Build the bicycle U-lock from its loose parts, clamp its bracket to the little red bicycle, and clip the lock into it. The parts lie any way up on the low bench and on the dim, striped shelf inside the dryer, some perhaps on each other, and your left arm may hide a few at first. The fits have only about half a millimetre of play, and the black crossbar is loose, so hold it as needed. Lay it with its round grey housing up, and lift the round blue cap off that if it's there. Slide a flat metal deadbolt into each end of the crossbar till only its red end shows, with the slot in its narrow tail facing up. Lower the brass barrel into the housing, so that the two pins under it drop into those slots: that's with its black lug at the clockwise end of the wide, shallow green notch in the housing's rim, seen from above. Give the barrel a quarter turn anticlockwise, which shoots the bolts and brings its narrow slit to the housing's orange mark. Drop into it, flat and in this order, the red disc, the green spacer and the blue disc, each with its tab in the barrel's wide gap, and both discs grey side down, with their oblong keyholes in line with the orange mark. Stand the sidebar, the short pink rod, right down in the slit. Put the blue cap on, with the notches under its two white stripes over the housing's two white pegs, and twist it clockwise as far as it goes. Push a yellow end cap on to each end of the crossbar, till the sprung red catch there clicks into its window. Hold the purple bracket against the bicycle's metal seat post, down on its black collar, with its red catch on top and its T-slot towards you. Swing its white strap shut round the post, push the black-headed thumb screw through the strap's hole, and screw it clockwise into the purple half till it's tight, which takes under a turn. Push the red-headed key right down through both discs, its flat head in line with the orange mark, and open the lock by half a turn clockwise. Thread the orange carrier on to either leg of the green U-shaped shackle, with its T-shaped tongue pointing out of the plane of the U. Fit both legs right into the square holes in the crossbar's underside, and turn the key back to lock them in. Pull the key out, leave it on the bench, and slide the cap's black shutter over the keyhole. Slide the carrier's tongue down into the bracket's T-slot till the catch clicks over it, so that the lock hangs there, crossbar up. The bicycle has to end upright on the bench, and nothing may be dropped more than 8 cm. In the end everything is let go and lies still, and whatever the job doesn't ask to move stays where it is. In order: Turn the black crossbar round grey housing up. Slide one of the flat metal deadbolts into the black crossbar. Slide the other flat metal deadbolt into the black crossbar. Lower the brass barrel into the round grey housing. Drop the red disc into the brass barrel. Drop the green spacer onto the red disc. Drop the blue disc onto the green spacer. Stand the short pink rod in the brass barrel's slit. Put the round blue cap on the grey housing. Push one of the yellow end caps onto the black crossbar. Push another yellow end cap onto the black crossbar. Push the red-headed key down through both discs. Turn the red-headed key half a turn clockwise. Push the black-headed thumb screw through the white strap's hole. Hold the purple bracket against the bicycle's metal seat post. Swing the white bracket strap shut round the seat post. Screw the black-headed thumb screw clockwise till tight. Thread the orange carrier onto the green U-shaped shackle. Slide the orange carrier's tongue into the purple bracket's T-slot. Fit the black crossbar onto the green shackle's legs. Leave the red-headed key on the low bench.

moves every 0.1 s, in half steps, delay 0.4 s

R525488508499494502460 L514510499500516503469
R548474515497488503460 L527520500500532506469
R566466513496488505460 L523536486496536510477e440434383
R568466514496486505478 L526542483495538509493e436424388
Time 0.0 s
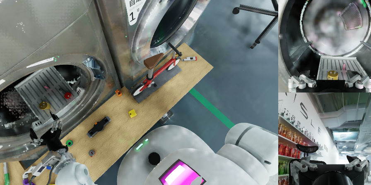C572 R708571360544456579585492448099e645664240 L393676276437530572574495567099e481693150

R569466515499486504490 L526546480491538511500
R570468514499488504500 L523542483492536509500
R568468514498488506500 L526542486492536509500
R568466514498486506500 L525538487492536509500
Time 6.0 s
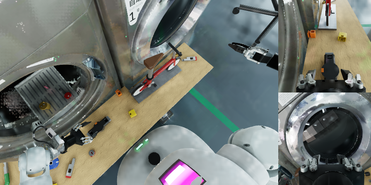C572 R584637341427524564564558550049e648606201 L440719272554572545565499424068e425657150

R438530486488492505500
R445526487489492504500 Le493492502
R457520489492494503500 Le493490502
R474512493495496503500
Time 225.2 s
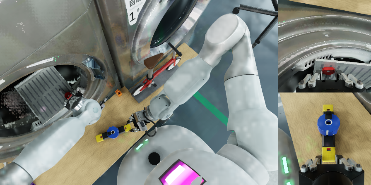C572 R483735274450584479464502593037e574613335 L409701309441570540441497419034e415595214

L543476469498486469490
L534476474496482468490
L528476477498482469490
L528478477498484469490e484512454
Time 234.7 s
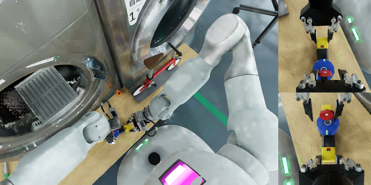C572 R483735274450584479464502593037e574613335 L465716263504600494529494404054e413590208

hold
hold
hold
L500500500500500500464
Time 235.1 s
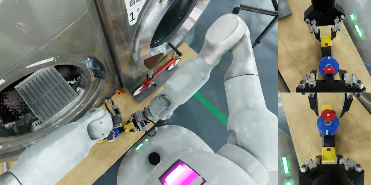C572 R483735274450584479464502593037e574613335 L464714265499600496526496404054e418583213

L500500500500500500464
L500500500500500500475
L500500500500500500485
L500500500500500500485
L500500500500502500485
hold
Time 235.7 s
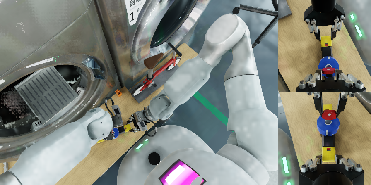C572 R483735274450584479464502593037e574613335 L464714265499600495526496403034e418583213

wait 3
L500500500500516500490
L500500500500532500490
L500500500500538500490e531458525
L500502500500538500490e531458525
L498500499499538502490
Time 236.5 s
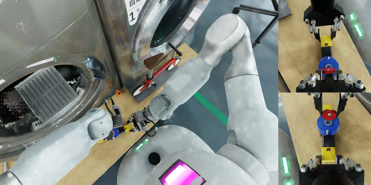C572 R483735274450584479464502593037e574613335 L464714265499600496525496403034e418583213

L498500499499538502490
L497502500500538500490
L497502500500538500490
L497502500499538502490e496506499
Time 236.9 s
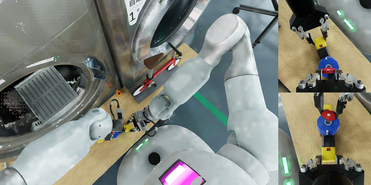C572 R483735274450584479464502593037e574613335 L464714265499600496496496400034e423576217

L497502500499538502490e491512495
L498502499500534497490
L498502499500534497490
L498502499500536500490
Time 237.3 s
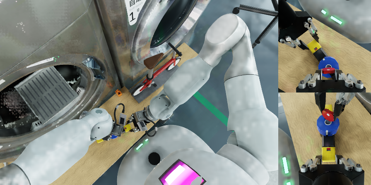C572 R483735274450584479464502593037e574613335 L464714265498600496467496406034e425573218

L497502500500536500490
L497502500500536500490e488514492
L497502500500536500490e485518490
L498502499498534499490
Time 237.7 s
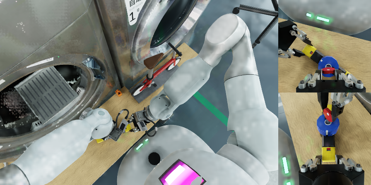C572 R483735274450584479464502593037e574613335 L464714265497600497442496418034e424574218

L498502499498536499490
L497502500500536500490
L497502500500536500490e487514491
L497502500500536500490e484520488
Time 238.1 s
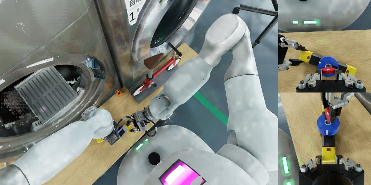C572 R483735274450584479464502593037e574613335 L464714265497600498422496438034e424574218

L497502500500534500490
L497502500500536500490
L497502500500536500490
L497502500500536500490
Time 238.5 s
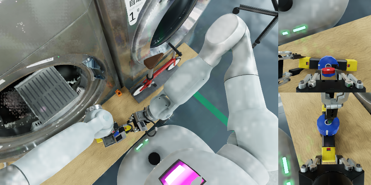C572 R483735274450584479464502593037e574613335 L464714265496600498407496463034e423575217

L497502500500536500490
L496502502500536500490
L496502502498536499490
L496502502498534499490
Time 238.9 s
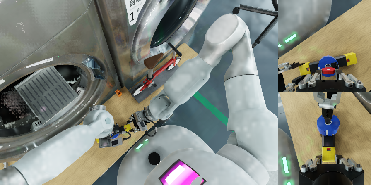C572 R483735274450584479464502593037e574613335 L464714265496600499401496490034e422576217

L496502502500534500490e518478510
L496502502501536498490e525466517
L494500500502538501490
L494500500500536503490
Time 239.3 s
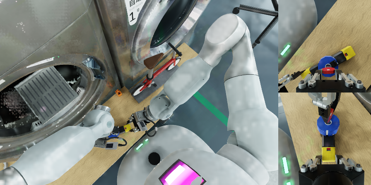C572 R483735274450584479464502593037e574613335 L464714265497600500401497516034e422577216

L494502500499536502490e524476518
L496502502500536500490e537464525
L496500502500538503490
L496500502500538503490
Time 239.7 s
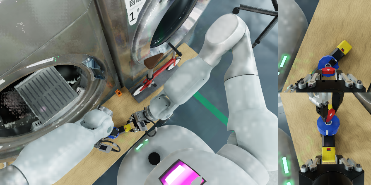C572 R483735274450584479464502593037e574613335 L464714265498600501411498545034e425573218

L496502502500538500490e534472522
L496502502500538500490e535472520
L495500503500538503490
L497500503502538501490
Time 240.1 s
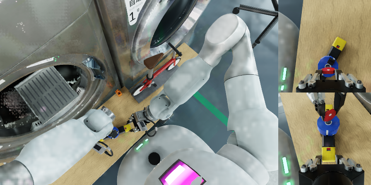C572 R483735274450584479464502593037e574613335 L463714265498600501424498565034e429569221

L497502503500538500490
L497502503500538500490
L497502503500538500490e488510495
L497500503502538501490e478518489
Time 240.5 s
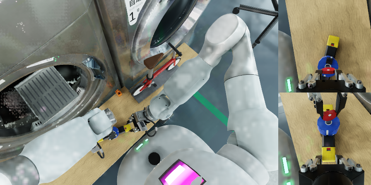C572 R483735274450584479464502593037e574613335 L463714265499600502448498586034e434565224

L497502503501532498490
L499502502500518500490
Le490508496
Le488510495
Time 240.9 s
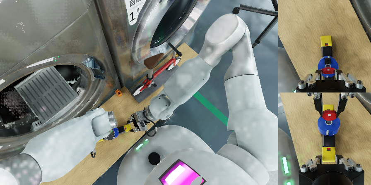C572 R483735274450584479464502593037e574613335 L463714265500600501476499597034e436564225

hold
hold
hold
hold
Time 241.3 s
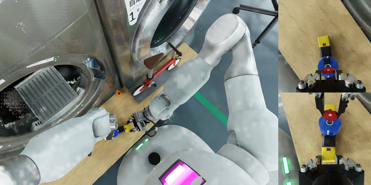C572 R483735273450584479464502593036e574613335 L463714266499600502487498599034e434565224

L500502500500500500514
L500502500500500500514
L500500500498500499511
hold
hold
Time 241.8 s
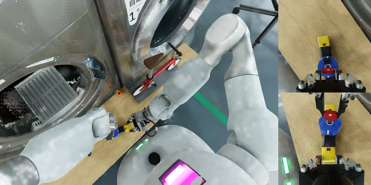C572 R483735273450584479464502593036e574613335 L463714266500600502487498599035e434565224

hold
hold
L500472500
L500442500
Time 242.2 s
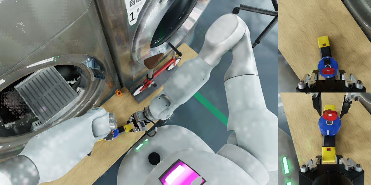C572 R483734273450584479464502593036e574613335 L463714266500600501487499599046e434566224

L481444494504496498493e476476434
L461460484507492498493e458488418
L448482468505484494495
L442494463504484493500
R491500495500498497490 L441500461505486494500
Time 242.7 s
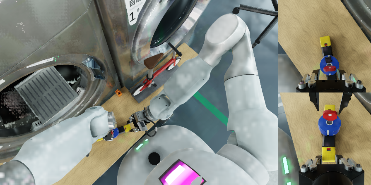C572 R483735274450584479464502593036e574613335 L463710265500600500487500599047e434562221

R481498488500496497490 L442500463505486494500
R463496478500492500490 L445500462507484492500
R453496469499492502490 L442498463507484492500
R442496460499490502490 L442498463505486494500
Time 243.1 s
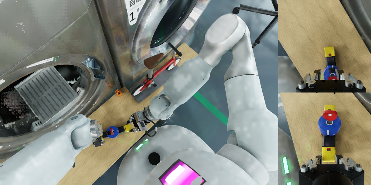C572 R483735274450584479464502593036e574613335 L454706259503600503481497598040e427561207

R438494456499488502490 L443498465505486494500
R435494453499488502490e435518489 L441500467505484494500
R433494455499488502490e437518487 L438500467505484494500
R432494453497488503490 L438500467505486494500
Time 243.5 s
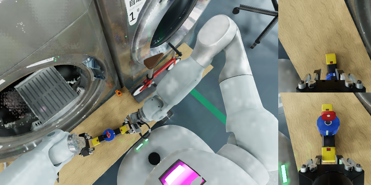C572 R476735270453585478461502592037e566614334 L441707250507599507471495596040e421562191

R432492453499488504490 L437500466505486494500
R435492453499490502490 L440500466505484494500
R435494453499490502490 L438500467507484495500
R432492453497488503490 L438500467507486495500
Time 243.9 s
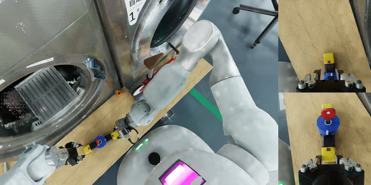C572 R464735263455585474454503589037e553616332 L429707242511599510462494592040e419564178

R433492452497488503490 L437498466505486494500
R435494456500490503490 L437500466505484494500
R438494456499490502490 L437500466507484495500
R451496462499492502490 L438502464507486495500e500536436
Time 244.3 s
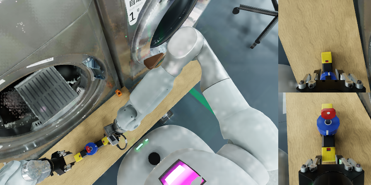C572 R453735257456585471449502586037e542618329 L419708235514598514454494589040e418566167

R460498470499494502490 L437500466505486497500e500542436
R479498479499496502514 L438502467507484495500
R500500500500500500514 L500500500500500500500
R500500500500500500511 L500500500500500500500
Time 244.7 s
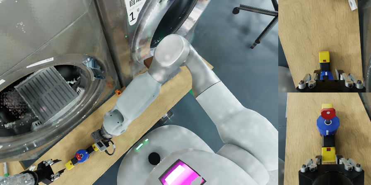C572 R440735249459585468442502581037e530619323 L406709226517597519445493584040e418571157

hold
R500496494 L488502492
R500496494
R500496494
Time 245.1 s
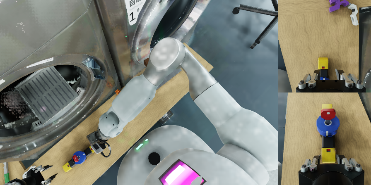C572 R438735248459585468441502581047e527620321 L399709222517596521441493580040e418575149

R512472505 L476500485503494497500
R523448513 L454502470504490495500
R538450523496502505500 L438504461504486495500
R553464525493502508500 L440504463504486495500e501550453
R563480531495502509500 L438506461504486495500e501558450
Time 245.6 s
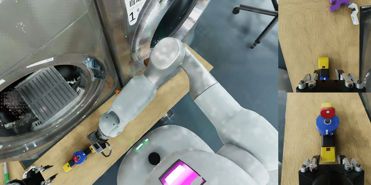C572 R438735249459586468441502581049e528619322 L398709221518596522440493580040e418576148

R564488533494502510500 L441508467508484494500
R569494534492504509500 L444510461505484494500
R567494535492504509500 L443510458502484494500
R567494533492504509500 L442508460502486494500e495538488
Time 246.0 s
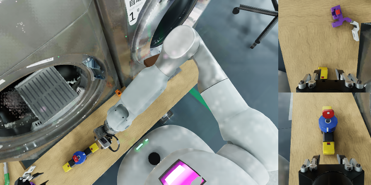C572 R446726253455583466441501581049e539614327 L387710213520595525434494575040e418582143

R567494533492504509500 L442510457502486494500e492538493
R567494533492504512500 L461516463502488494500
R567494535492504512500e616512504 L477516469498494496500
R569494534492506509500e620516497 L483510480500496497500
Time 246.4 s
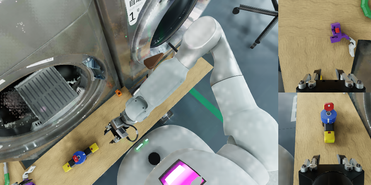C572 R458724259448577463443501582049e557612333 L376710206521593531427493568040e418588139

R565492536492508509500 L483506483
R564492533491504511500 L482506484500496497500
R566494534492504509500 L481504486500494497500
R565496541493506508500 L480506480
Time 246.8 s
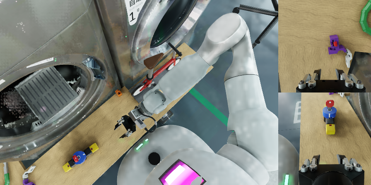C572 R471722266441571460444500583049e577613334 L368711201522591535423494563040e417593139

R564494540493506508500e605506465 L482506484498496499500
R561496543495506503500e602508459 L481504486500496497500
R556494549495506503500 L482506484500496497500e495516503
R553494552496506505500 L482508481e496516502
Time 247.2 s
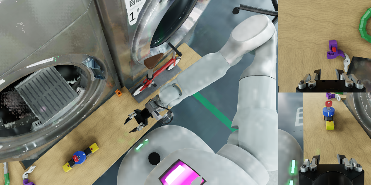C572 R483720272435564458445500584049e598613331 L364711198522591536420495560040e416594140

R557500553497506500500 L485510481500496497500
R556500552497506497500 L487510481500496497500
R553498555497506497500 L488512484498496499500
R553498555498504496500e558504455 L488510489
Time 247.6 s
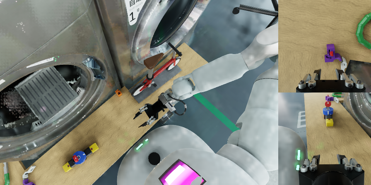C572 R494719278433560456447502584049e614613325 L361711197522590538419495559040e415596141

R552500556500504494500e551506457 L488508489498498499500
R547496562501506496500 L488508489498496499500
R548498561501504493500 L488508489
R549498559499504492500 L488508489500498497500
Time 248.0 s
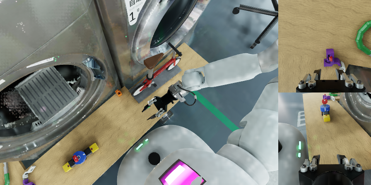C572 R507719288433559456449506586049e628612316 L357712193522589539417496556040e414598143

R549498559501504493500 L487510491e494522510
R550500558499504492500 L492520491e495522506
R550500558498504493500 L502530491
R549498559500506494500 L507532492
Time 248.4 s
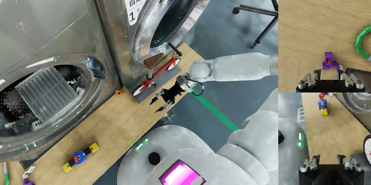C572 R517718298435562456450509586049e636613309 L355713192522589541416496554040e413600145

R550498558501506493500 L503528500498498499500
R549498556499504492500 L502526504
R549498556499504492500 L503526503
R550498558498504493500 L503518503
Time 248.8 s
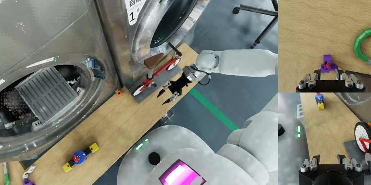C572 R528718309438565456453513587049e640612305 L353716191522589541415497553040e412603146

R550500558500504494500 L502508501
R549500559501504493500 Le501512493
R550498555499502492500 Le502512491
R552498556499502492500 L503504497
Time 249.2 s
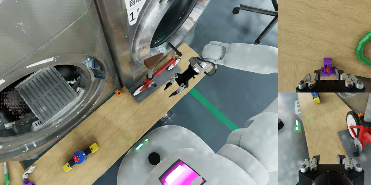C572 R538717319441568456455517588049e642613302 L353720191522589541415497552040e411605148

R549498556501504493500 L502506491
R549498556501504493500
R550498555498502493500
R549498556499502492500
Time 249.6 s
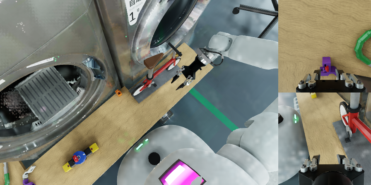C572 R549717329444570456458521588049e642613302 L353720192522589541415497553040e411606148

R548498558499502492500
R546498557501502493500
R545500558502504491500 Le504510490
R539500561505506491500 Le504510490
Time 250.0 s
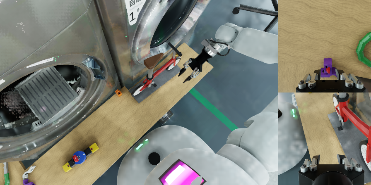C572 R558717338446572456460524589049e641613304 L353721191522589540415497553040e411606148

R531500567509506489500 L503504497
R520500571515506489500e493512508
R509502572519506490500e497512503
R487488584527508494489
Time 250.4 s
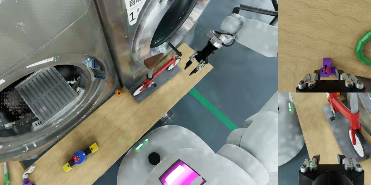C572 R569716350450576458464526590049e638612307 L353721192522589540415497553040e411607147

R481490582528510493489
R483502568526508491492
R481504564526508491500
R487500533515504495500
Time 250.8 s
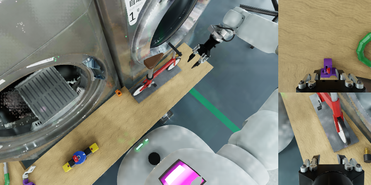C572 R574718364455584469471518594048e636613309 L353721191522589540415497553040e412607146

R488500526512504495500
R490506539517506493500
R485504535515504495500
R488502519508502497500 Le502508491
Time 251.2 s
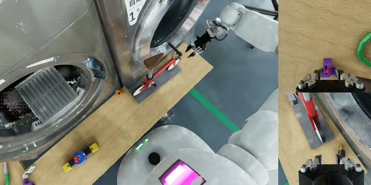C572 R571718379459591489478502597039e636613309 L353721191522589540415497553040e412607146

R489508512504500498500 Le502510491
R491516511504500498500 L503502497
R495520506 L501502496
R497518503503500497500
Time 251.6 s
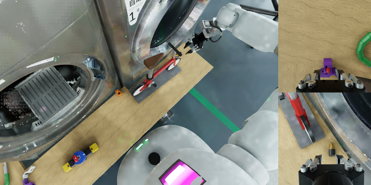C572 R570719386463593499482494598039e636613309 L353721191522589540415497553040e412607146

R498514506
R496516502
R496516505503500500500
R497512503e500510500
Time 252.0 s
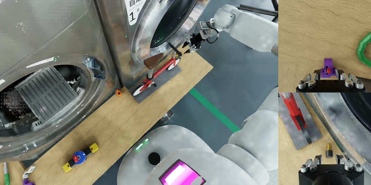C572 R568721388463593502482491598039e635613310 L354721191522589540415497553040e412608145

R497506497
R492492506
R496494505
hold
